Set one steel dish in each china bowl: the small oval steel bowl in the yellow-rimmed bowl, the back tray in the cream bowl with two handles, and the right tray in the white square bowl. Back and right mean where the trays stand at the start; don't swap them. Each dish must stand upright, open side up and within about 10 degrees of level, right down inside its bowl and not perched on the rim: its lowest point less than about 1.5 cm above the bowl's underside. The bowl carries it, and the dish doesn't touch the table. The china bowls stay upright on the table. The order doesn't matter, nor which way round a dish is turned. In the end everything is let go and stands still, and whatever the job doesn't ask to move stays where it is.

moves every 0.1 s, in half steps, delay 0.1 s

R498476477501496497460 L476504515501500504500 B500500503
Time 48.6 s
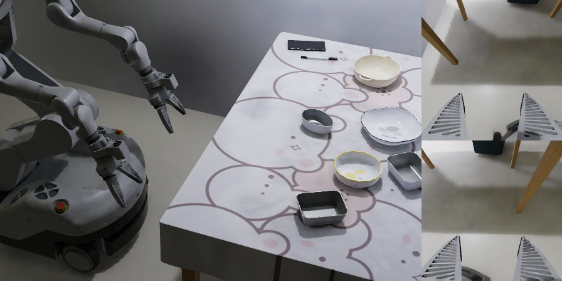C538 R432896673549586484465503406119e323792721 L467899782546587485465503406119e360792831 E500527

R499450456503492497460 L454508532503500508500
R492426426502490495460 L423516551504500511500
R495408415504488494462 L405522562504498516500
R493400405504486494470 L393526568504498518500
R495398404504486492493 L391524569506500517500
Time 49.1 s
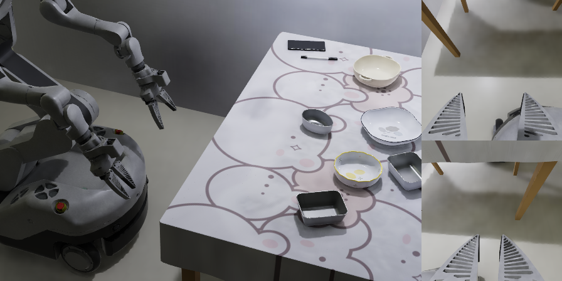C538 R432880659554584492473508404038e320792708 L455901792542590487465502406119e353789836 E500527

R496396401502486493500 L387524570507500519500
R496396406504484494500 L387522570505500519500
R497394403504484494500 L389522570504500518500
R496398400502486495500 L389522570506500517500
R496398400504488494500 L387520569506498517500
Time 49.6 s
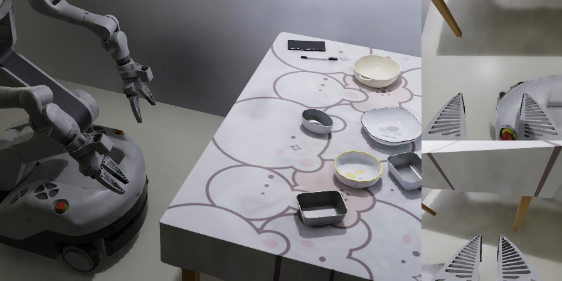C538 R432856638560580503486514402035e317788683 L434905806531594490465502406119e342784844 E500527

R498394399504488494500 L388520568504498518500
R499392398504486494500 L387520569505500519500
R501392396504486492500 L389518570506500517500
R507394389502488493500 L391518569506500517500
R510398386502490495500 L392518567504500518500
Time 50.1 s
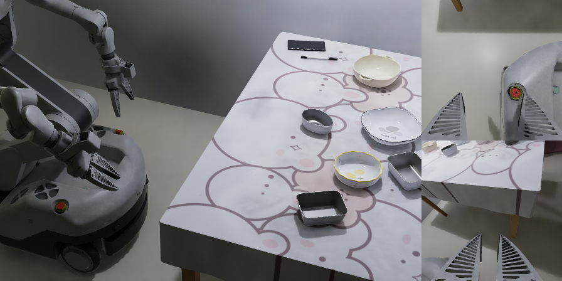C538 R430832616562577515498521402035e320772658 L409909823519598494466501406119e332776852 E500527

R522412386502492495500e568404424 L400516564504498516500
R534418377502496493500e597404438 L405516562503498514500
R536428383498500494500 L423512551502500510500
R545436401495502493500 L439510543503502508500
R539454448497500492500 L470506522
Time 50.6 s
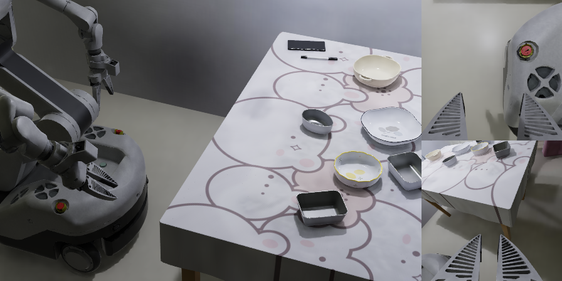C538 R433817588561576522505524403035e340752643 L383913840505600499467500406119e325768857 E500527

R528468483499500492500 L494502506
R508490497 L506500498
L506500498
L504500499
R504496499
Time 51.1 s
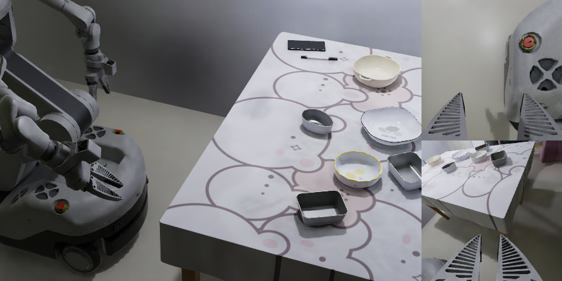C538 R438812584563574522506523403035e348748642 L380913842504600499466500406119e324767858 E500527

R502496499
hold
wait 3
B505501500
B510501500
B515502501
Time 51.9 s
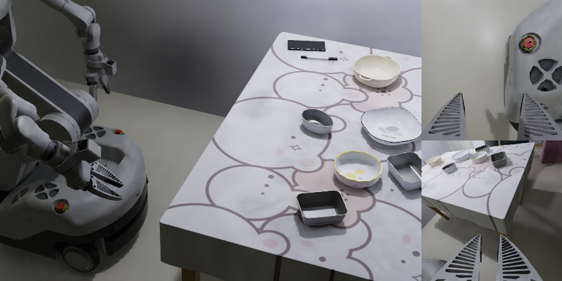C538 R438812584564574522506523403035e349748642 L380913842504600499466500406119e325767858 E500527

B518503501
B520504501
B521504501
B521505501
B522505502
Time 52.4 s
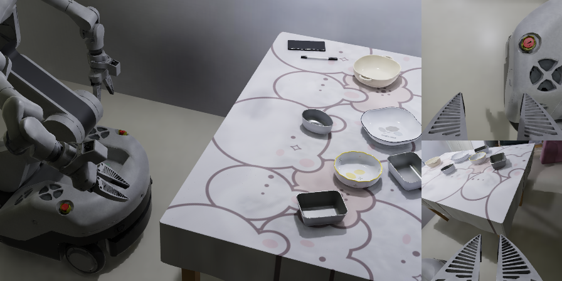C538 R443812583564574522506523403035e353748641 L385913840504600499466500406119e329767857 E500527

B522505502
B522505501
B522505501
B522505501
B521505501
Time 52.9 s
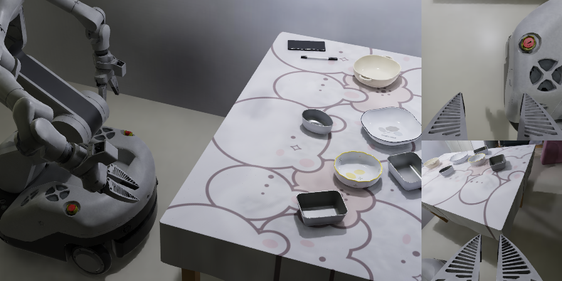C538 R449812582564574522507523403035e360748639 L391913839504600499467500406119e335767856 E500527

B521505502
B521505502
B521505502
B522505502
B522505501
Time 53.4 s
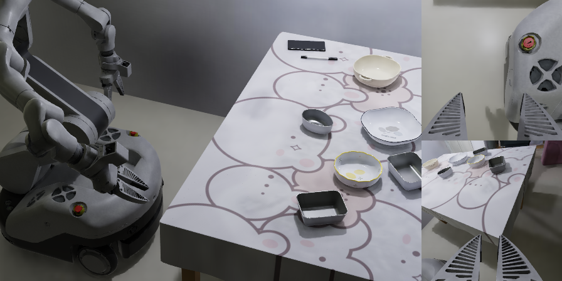C538 R456812581564574522507523403035e366748638 L397913838504600499467500406119e341767854 E500527

B522505501
B522505501
B522505502
B522505502
B522505502
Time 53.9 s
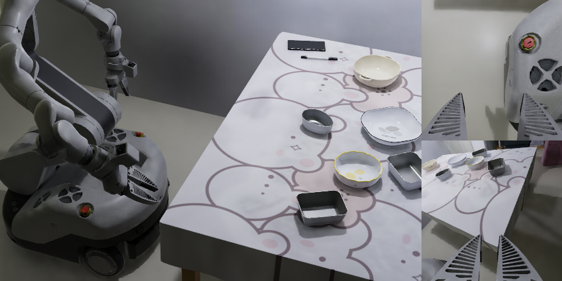C538 R463812580564574522507523403035e373748637 L403913837504600499467500406119e347767853 E500527

B521505501
B521505501
B521505501
B521505502
B522505502
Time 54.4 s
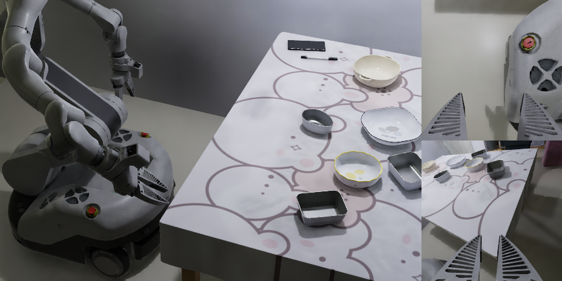C538 R470812579563574523508523403035e379748636 L409913836504600499468500405119e352767852 E500527

B522505502
B522505501
B522505501
B522505501
B521505502
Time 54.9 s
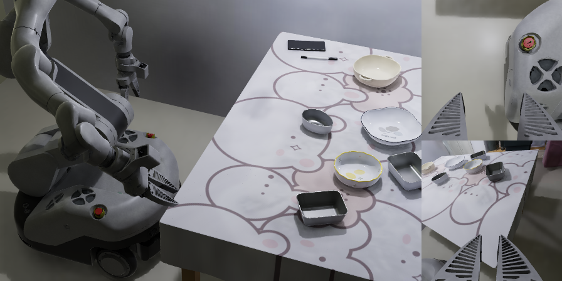C538 R477812578563574523508523403035e386748635 L415913835504600499468500405119e358767850 E500527

B521505502
B521505502
B522505501
B522505501
B522505502
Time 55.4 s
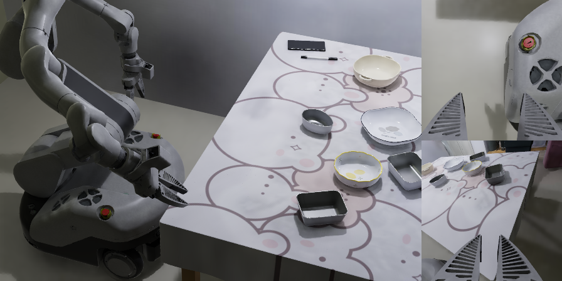C538 R483812578563574523508523403035e392748633 L420913834504600499468500405119e364767849 E500527

B522505501
B522505501
B521505501
B521505502
B521505502
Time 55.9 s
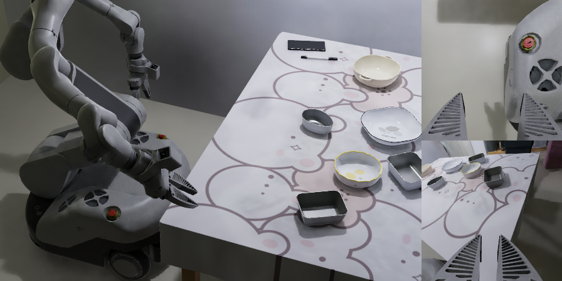C538 R490812577563574523509523403035e399748632 L426913833504600499468500405119e370767848 E500527

B522505502
B522505502
B522505501
B522505501
B522505501
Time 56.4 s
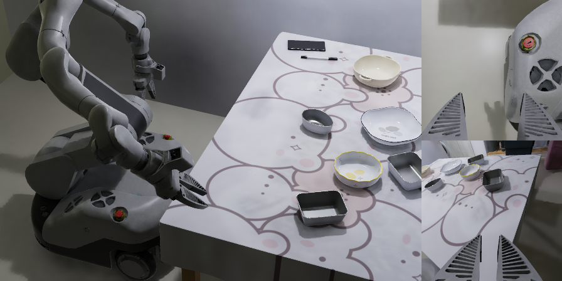C538 R497812576563574523509523403035e406748631 L432913832504600499469500405119e376767847 E500527

B522505502
B522505502
B521505502
B521505501
B521505501
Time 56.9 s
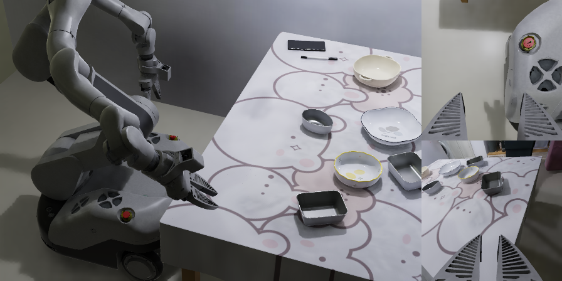C538 R504812575563574524509523403035e412748630 L438913831504600499469500405119e382767846 E500527

B521505501
B522505501
B522505501
B522505502
B522505502
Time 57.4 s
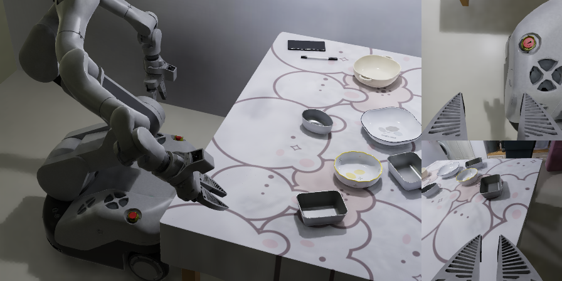C538 R510812574563574524510523403035e419748629 L444913830504600499469500405119e388767845 E500527

B522505502
B522505502
B522505501
B521505501
B521505501
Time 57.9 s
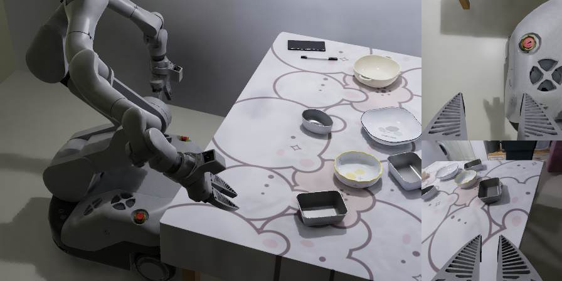C538 R517812574563574524510523403035e426748628 L450913829504600499470500405119e394767843 E500527

B521505502
B521505502
B522505502
B522505501
B522505501
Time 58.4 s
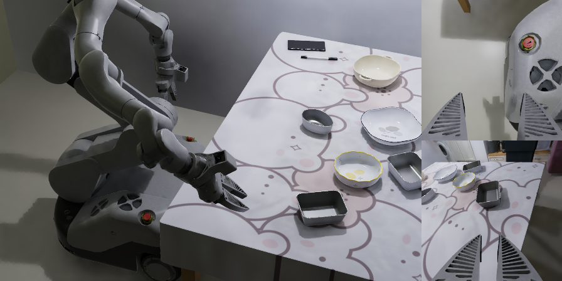C538 R524812573563574524510523403035e432748627 L456913828504600499470500405119e399767842 E500527

B522505501
B522505502
B522505502
B522505502
B522505501
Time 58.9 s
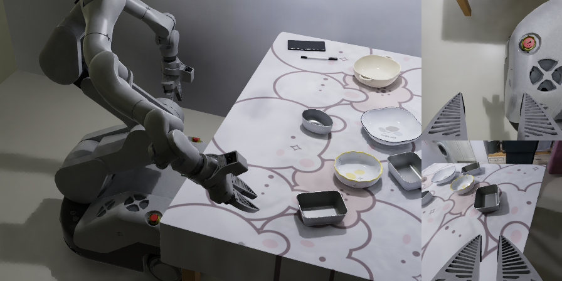C538 R531812572563574525511523403035e439748626 L462913827504600499470500404119e405767841 E500527

B521505501
B521505501
B521505502
B521505502
B522505502
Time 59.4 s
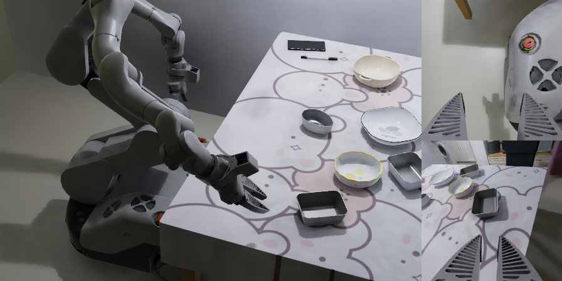C538 R537812572563574525511523403035e445748625 L468913826504600499471500404119e411767840 E500527

B522505501
B522505501
B522505501
B522505502
B522505502
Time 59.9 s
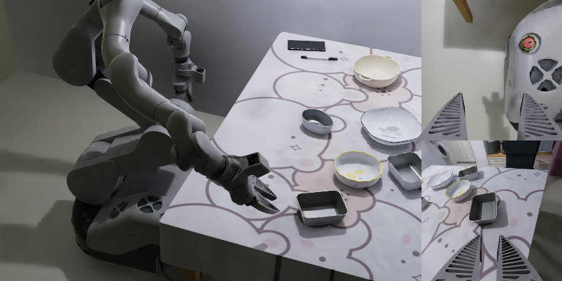C538 R544812571563574525511523403035e452748624 L474913825504600499471500404119e417767839 E500527

B522505502
B522505501
B521505501
B521505501
B521505501
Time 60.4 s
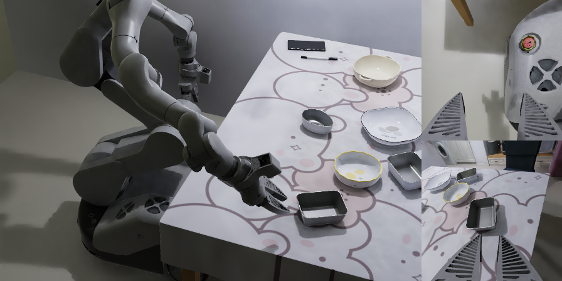C538 R551812571563574525511523403035e459748623 L480913824504600499471500404119e423767838 E500527

B522505502
B522505502
B522505502
B522505501
B522505501
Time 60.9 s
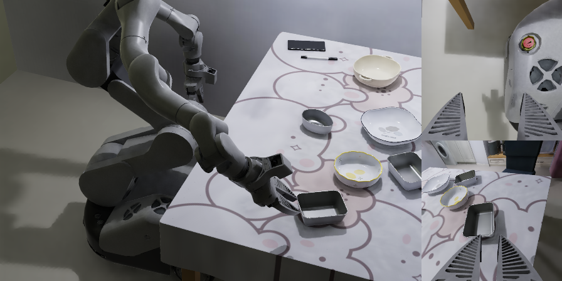C538 R558812570562574525512523403035e465748622 L486913824504600499472500404119e429767837 E500527

B522505501
B522505502
B522505502
B521505502
B521505501
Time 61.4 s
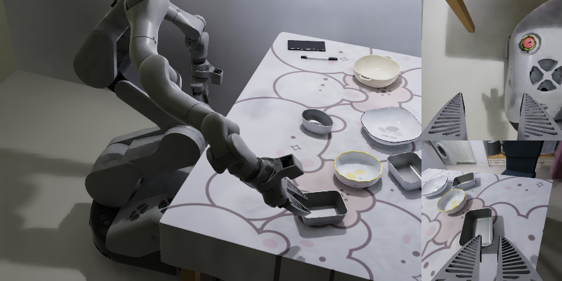C538 R565812569562574526512523403035e472748622 L492913823505600499472500404119e435767836 E500527

B521505501
B521505502
B522505502
B522505501
B517504501
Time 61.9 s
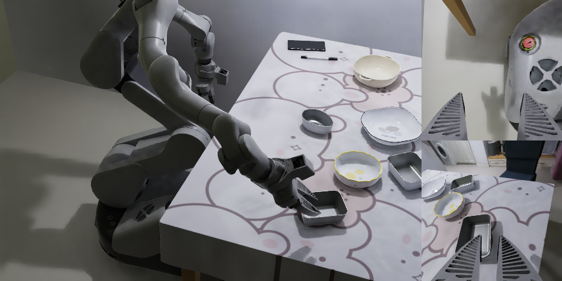C538 R571812569562574526512523404035e478748621 L497913822505600499472500404119e440767835 E500527

B512503501
B507503500
hold
hold
hold
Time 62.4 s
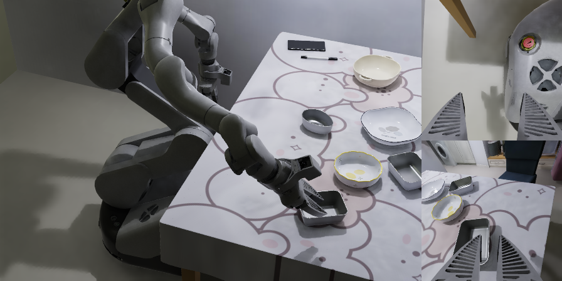C538 R575812569562574526513523404035e482749621 L500913822505600499472500404119e444767835 E500527

hold
R512524511
R523548521500498500500
R527560528
R526562526501496502500
R520554519
R521538515e517504508
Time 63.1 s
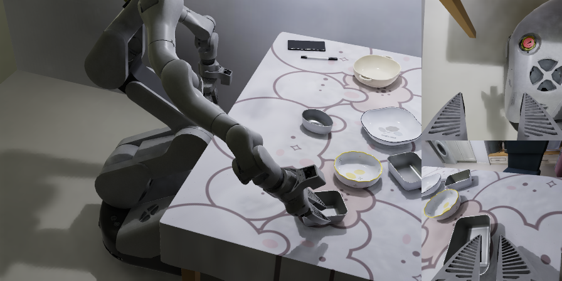C538 R579823573561574527513524404035e486752623 L501913822505600499472500404119e444767835 E500527

R510522507e502502501
R503502497
R503496497
R504498499
hold
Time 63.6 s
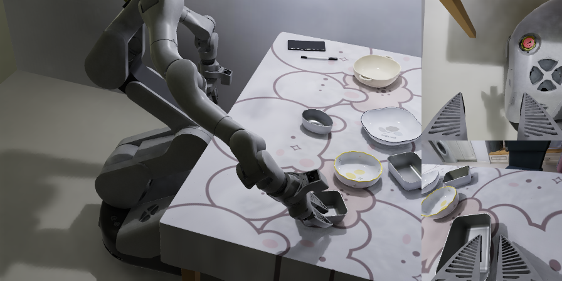C538 R581828575561574527514524404035e488752624 L501913822505600499473500404119e444767835 E500527

hold
hold
hold
hold
R500500500500500500465
R500500500500500500465
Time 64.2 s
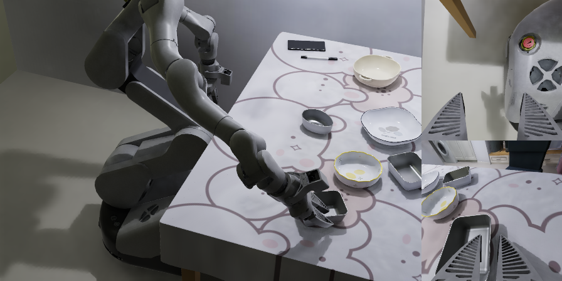C538 R581827574561574527514524404025e488752624 L501913822505600499473500404119e444767835 E500527

R500500500500500500486
hold
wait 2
R501474502
R501444504
R512420521
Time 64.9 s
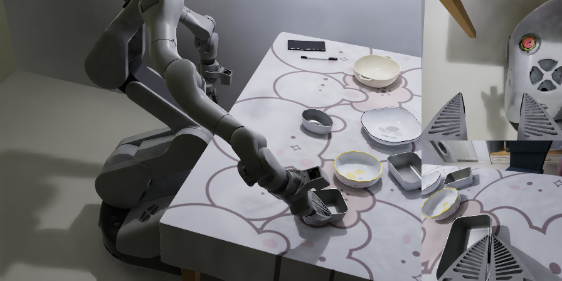C538 R582824575561574527515523404002e486752624 L501913822505600499473500404119e444767835 E500527

R524410541
R542440575
R557468598e481508499
R565492619e499520511
R563502617
